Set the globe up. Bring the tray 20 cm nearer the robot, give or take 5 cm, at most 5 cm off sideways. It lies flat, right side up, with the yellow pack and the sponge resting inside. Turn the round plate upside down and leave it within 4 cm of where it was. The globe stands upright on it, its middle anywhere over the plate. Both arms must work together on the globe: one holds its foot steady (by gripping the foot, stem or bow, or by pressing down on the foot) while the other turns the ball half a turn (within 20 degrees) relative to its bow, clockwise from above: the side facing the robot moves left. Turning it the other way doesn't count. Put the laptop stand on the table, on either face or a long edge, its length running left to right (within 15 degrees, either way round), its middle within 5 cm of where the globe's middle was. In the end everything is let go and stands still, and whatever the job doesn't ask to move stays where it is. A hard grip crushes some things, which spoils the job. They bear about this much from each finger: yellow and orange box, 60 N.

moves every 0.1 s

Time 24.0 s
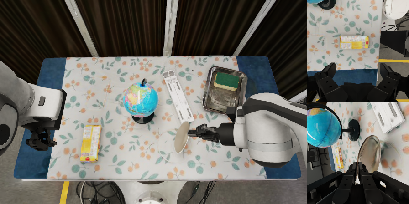C565 R527679300421558519557581486004e559549217 L423640293499600500499500400085e424555174

R518517494
R526522489
R521521489
R519524491
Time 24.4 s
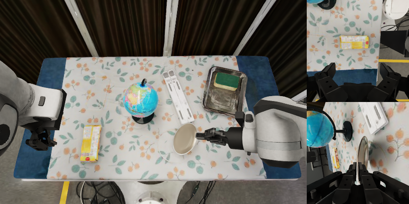C565 R536686297421558520556582486005e556550226 L423640293499600500499500400085e424555174

R518526491
R516527493
R515527494
R512526496
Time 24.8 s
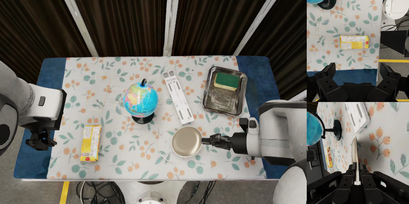C565 R543695295421558519557581486006e551554240 L423640293499600500499500400085e424555174

R510526497
R506521498
R505518498
R503512498
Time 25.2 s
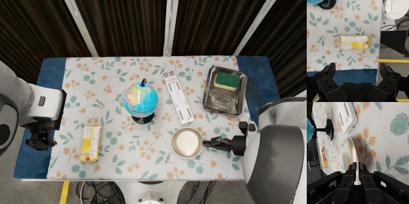C565 R545703295421558519557581486006e548560251 L423640293499600500499500400085e424555174

R502510498
R501506499
R501503499
hold
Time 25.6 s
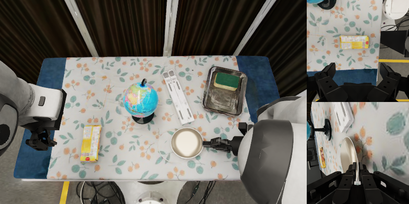C565 R545705294421558519557581486006e548562253 L423640293499600500499500400085e424555174

hold
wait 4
R500501499500500500527 L500508501500506500500
R501500499500500500527 L501517501500512500500
R501500499500500500526 L501531503500520500500
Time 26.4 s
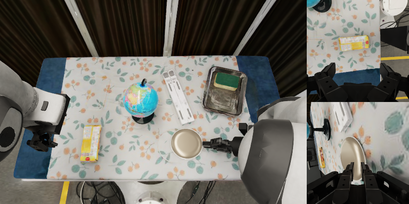C565 R546705294421559519557581486015e548562254 L423643292499600500490500401085e423555174

R500499500500500500517 L501538505500527500500
R507494499500500500508 L501545506500532500500
R514489497 L501549506500535500500
R519477496 L501548505500534499500
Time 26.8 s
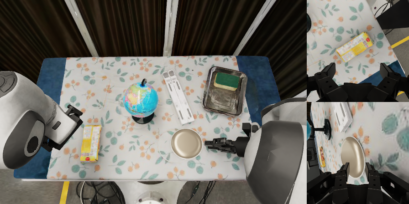C565 R550702293422559519557581486032e550560250 L424663294499600500440500420085e419551186

R518468496 L500545506500532499500
R519469506499501496500 L500540506500529500500
R522476516498501492500 L501539505500527500500
R525491533495500486500 L501536504500525500500
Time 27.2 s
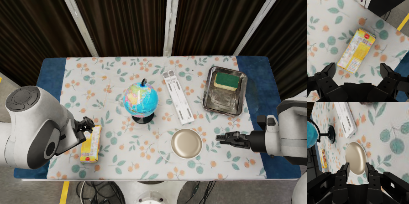C565 R559691298427565519564576484032e555554238 L425680296499600500412499453085e417548201

R529501543494500483500 L500532504500523499500
R532507549494500481500 L500528504500520500500
R531507546494501481500 L501526504500518500500
R533505545494501481500 L501522503500516500500
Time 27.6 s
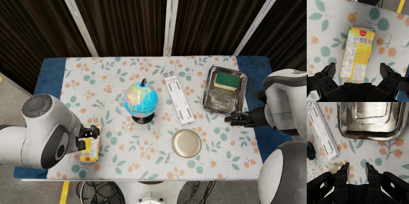C565 R572693317448585514582553479032e549557245 L425692297499600500402499481085e419548215

R531503546494501482500 L500519503500514499500
R530505544494501483510 L500515503500511499500
R529505541495501483510 L500514503500509500500
R526504536496501485508 L501510502500506500500
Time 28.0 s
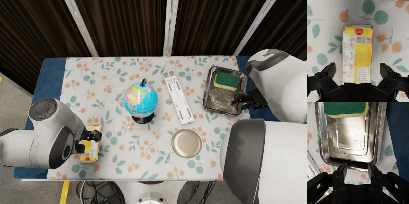C565 R584695335472596508592529475042e542564257 L425698297500600500400500497085e421549222

R524502534496501486500 L501507502500504500500
R522503530496500488500 L500502501
R520503528496500489500
R517502524497501491500
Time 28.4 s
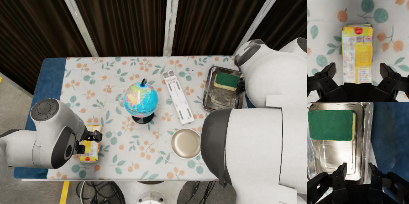C565 R592696346487599503596513474042e538572265 L425699297500600500400500499085e422549224

R516501521497501492500
R513500516498501493500
R510500513498501494500
R506500509499500496500
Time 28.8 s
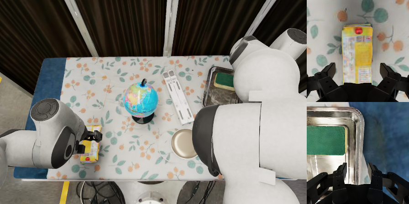C565 R598697354498600501596502473042e536578270 L425699298500600500400500499085e422549224

R505500507499500497500
R503500503
R502500501
hold
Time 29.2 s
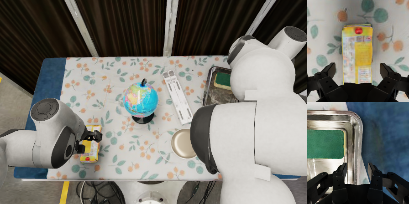C565 R599697356500600500596500473042e536579271 L425699298500600500400500499085e422549226

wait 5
R499511495 L500511502
R498523490 L501522504
R498528488 L501526505501499500500
R498522491 L502520504
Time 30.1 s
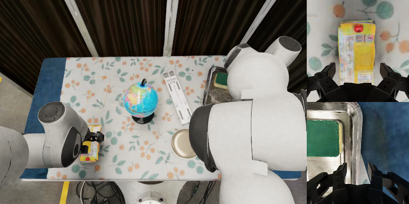C565 R598705352500600499596499473042e536581272 L425707299499600500400499499085e426552234

R498511496 L502510502
R499508497 L500507502
R500505499501501500460 L500504502500499499460
R500503500501501500460 L500502501500499499460
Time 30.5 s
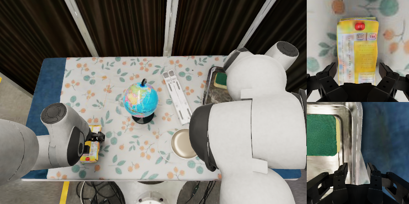C565 R598708350500600499596500472039e536582273 L425710299500600500400500498081e428553238

R499500501500500500461 L501500500500500500460
R499500500500500501470 L501500499500500500460
R499500500500500500480 L501501499500500500460
R500501499500500500485 L500501499500500500460
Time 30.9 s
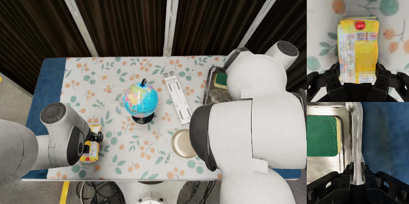C565 R598708351500600499596500472015e536582273 L425710299500600500400500498062e428553238

R500500500500500500485 L500501499500500500460
R500500500500500500485 L500501499500500500460
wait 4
R500495500 L500489499
R500492500 L500479499
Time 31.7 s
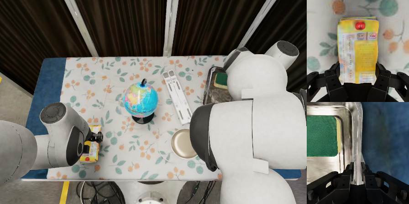C565 R598707351500600499596500472015e536581273 L425708299500600500400500498062e427553237

R500489499 L501473500
R500493499 L500483499
R500497499 L499491499
L500491500
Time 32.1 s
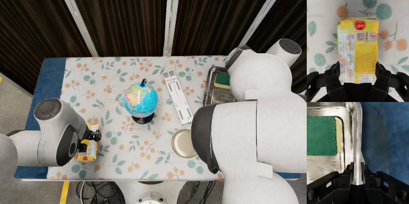C565 R598705351500600500596500472014e537580271 L425702299500600500400500498062e424550228

L500486501
L499487500
L498491499
L499492499
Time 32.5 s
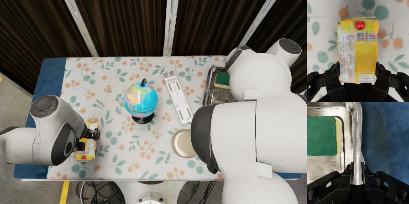C565 R598705351500600500596500472014e536580271 L425698299500600500400500498062e422549224

L500491500
L500490500
L500493500
L500496500
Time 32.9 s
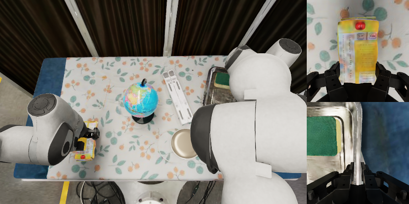C565 R598705350500600499596500472014e536580271 L425695299500600500400500498062e421548221

hold
hold
hold
hold
hold
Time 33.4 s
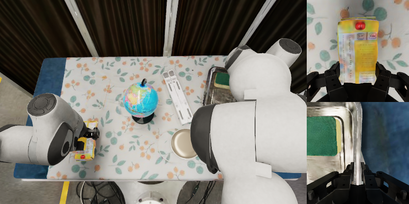C565 R598705350500600499596500472014e536580271 L425695299500600500400500498062e421548221

hold
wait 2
R501500490
R501500480
R502500466
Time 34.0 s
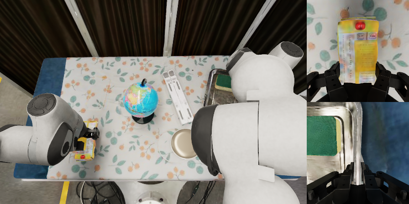C565 R598705347500600499596500471014e536578270 L425695299500600500400500498062e420548220

R502499460
R502499458
R502499459
R502500459
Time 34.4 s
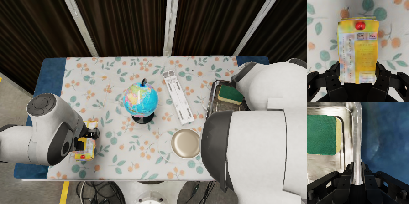C565 R600705329500600499596500471014e538569262 L425695299500600500400500498062e420548220

R502500459
R502499460
R501499462
R501499466
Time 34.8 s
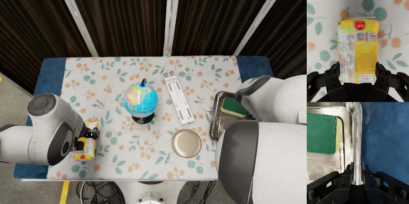C565 R601705313500600499596500471013e541563255 L425695299500600500400500498062e420548220

R501500469
R501499475
R500499478
R499501483
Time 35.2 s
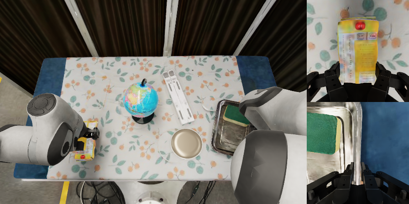C565 R602705303500600499596500471013e544559250 L425695299500600500400500498062e420548220

R499502487
R500504494
R500505498
R499504499
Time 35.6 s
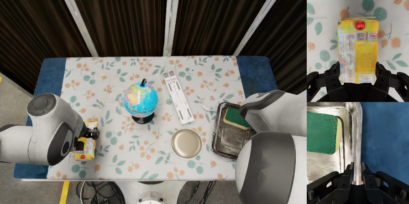C565 R602706301500600499596500471013e545559249 L425695299500600500400500498062e420548220

R499503499
hold
hold
hold
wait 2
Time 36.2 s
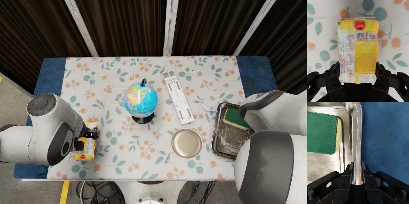C565 R602707301500600499596500472013e545559249 L425695299500600500400500498062e421548220

hold
hold
hold
R500499500500499500519 L510500498500497500490
R500499500500499500519 L521500496500495500490
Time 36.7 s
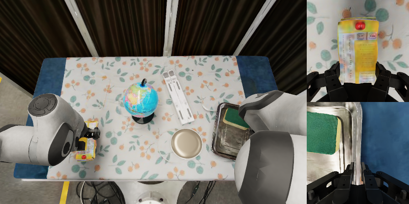C565 R602707301500600499596500472017e545559249 L427695299500600500400500495062e421548220

R500499500500500500519 L538500493500492500490
R500498501501501500511 L547500492500489500490
R500487502 L554500491500488500490
R500477501 L556501491500488500490
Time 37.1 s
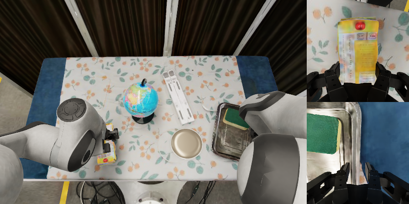C565 R602705301501600500596500472032e545558248 L444695296500600500402500482062e424548219

R496464504 L556501491500488500490
R494458507499502501500 L556502492499487500490
R490458514499504500500 L556501492499487500490
R492473511499503500500 L532501496499493500490
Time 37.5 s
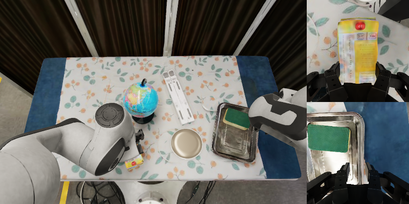C565 R599689305500600501595500469032e556550227 L470695292500600500407500463062e431549222

R491472515499504500500 L532501496500493500490
R488464523499506500500 L540501497500488500490
R483453534500507499500 L561501494500487500490
R483458530499506499500 L563502495499487500490
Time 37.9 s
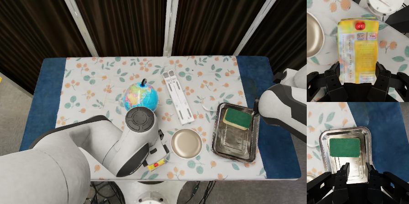C565 R593673316499600501592501462032e568550216 L489695289500600500415500448062e437551226

R482464528498506499500 L553501499499487500490
R486467525499506500468 L553500502500488500490
R489468523499505500468 L557501500500488501490
R488473520499505500471 L557502502500487501490
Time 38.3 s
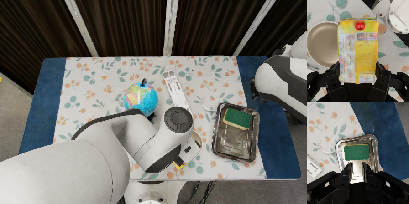C565 R586660326500600501589500454015e565550218 L512695289500600500426501433062e446554232

R488475519499505500481 L555502504499487501490
R492478516499504500490 L555501506499487500490
R493481513499503500500 L556501506499488501490
R494485511 L556502508500488501490
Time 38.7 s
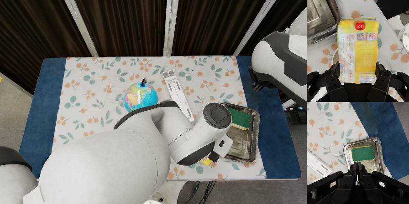C565 R583651333500600500587500450002e562550221 L535695291501600500440500420062e457561238

R494488509500502500500 L556502509500487501490
R496491506 L556502510500487501490
R498493504499502500499 L555501510500488501490
R500496502 L552501510500489501490
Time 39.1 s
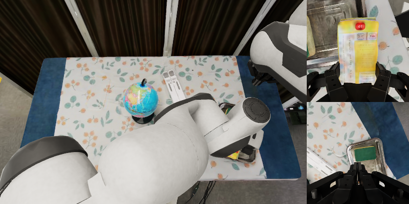C565 R581648335500600500586500448002e560550222 L558695295501600500457500410062e470572243

R500499502 L549502509500489501490
L541504508500491501490
L536505506500492501490
L525511504499494501490
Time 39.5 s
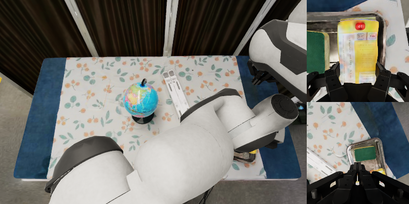C565 R581648336500600500585500448002e559550223 L574696298500600500469500405062e479583245

L520516504499496500490
L510522502
L504524500
L501520499
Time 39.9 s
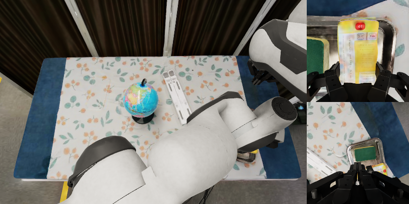C565 R581648336500600500585500448002e559550223 L578704298500600499472499404062e483590247

L501517500
L501512500
L501509500
L502505499
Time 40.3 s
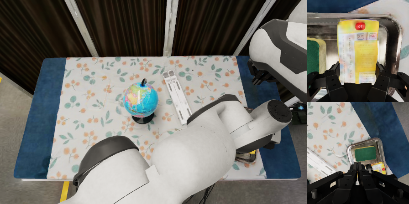C565 R581648336500600500585500448002e559550223 L578708298500600499472500404062e484592248

L501503499
L501502499
L501502500
L501502500
L501502500
L500502499
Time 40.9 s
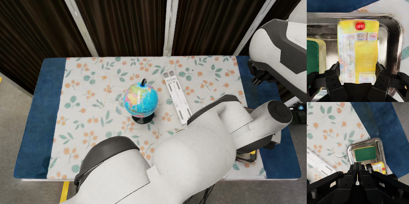C565 R581648336500600500585500448002e559550223 L578709298500600500472500404062e485592248

hold
hold
hold
hold
L500500500500500500519
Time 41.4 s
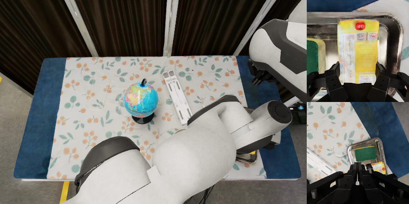C565 R581648336500600500585500448002e559550223 L578709298500600500472500404062e485592248

L500500500500500500519
L500499500500500500519
L500499500500500500512
L500489500
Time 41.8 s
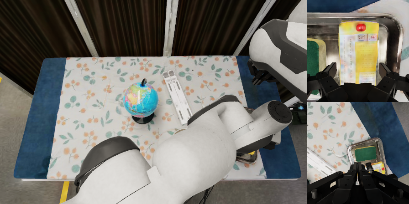C565 R581648336500600500585500448002e559550223 L578708298500600500472500404081e484591247

L500479500
L496466496
L493463492499502500500
L485472481498505500500
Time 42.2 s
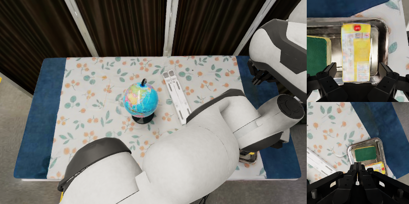C565 R581648336500600500585500448002e559550223 L577695296500600499470500405081e480584245

L479481473497507499500
L470492462497510499500
L467495457497512498500
L463496459496512498500
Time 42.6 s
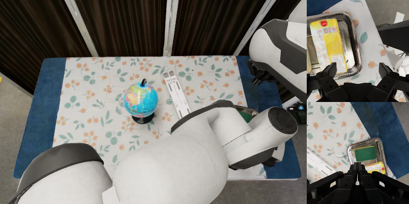C565 R581648336500600500585500448002e559550223 L565691281501600495455496411081e471571239

L463494466496512497500
L461491479496512497460
L460489485497512498460
L459486497497512498461
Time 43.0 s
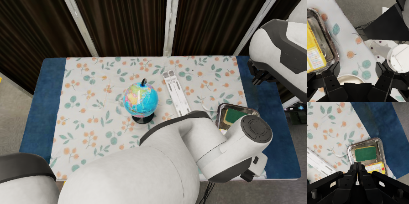C565 R581648336500600500585500448002e559550223 L551688272502599490441493419069e460561235

L458484504496512498469
L456481515496512498478
L454479521496512498487
L455478524496512498500
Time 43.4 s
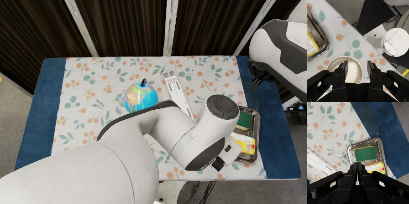C565 R581648336500600500585500448002e559550223 L531679279503599484426491433038e448554230

L454479523496513498500
L455480523496513499500
L456479523496512499500
L456479524496512498500
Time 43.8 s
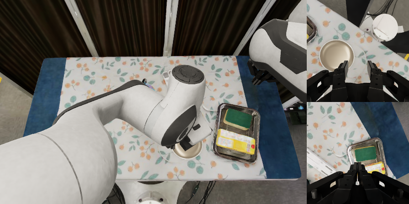C565 R581648336500600500585500448002e559550223 L514672288502598478416490447038e440551227

L456479525496512498500
L456480524496513499500
L458479525496513499500
L463480528496512499500
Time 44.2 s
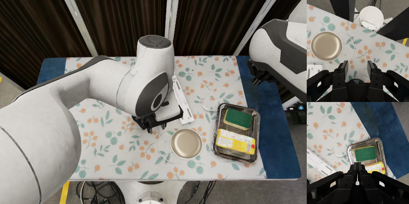C565 R581648336500600500585500448002e559550223 L494662300500596472406490466038e435550227

L465482530496512499500
L473485533497513499500
L478486534496513499500
L484487536496512499500
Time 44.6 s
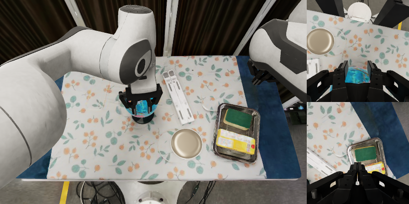C565 R581648336500600500585500448002e559550223 L482655314497595468401492485038e435552233

L486487538496512500500
L492490539497512500500
L496491537496511500500
L500493535497509499500
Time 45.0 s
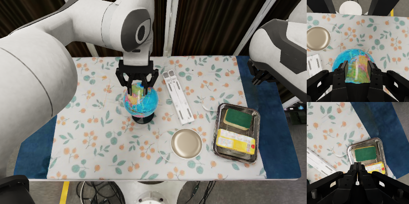C565 R581648336500600500585500448002e559550223 L480651329493593464400494502038e438559246

L501494534497509499500
L504495531497508500500
L506495528497507500500
L507497525498506500500
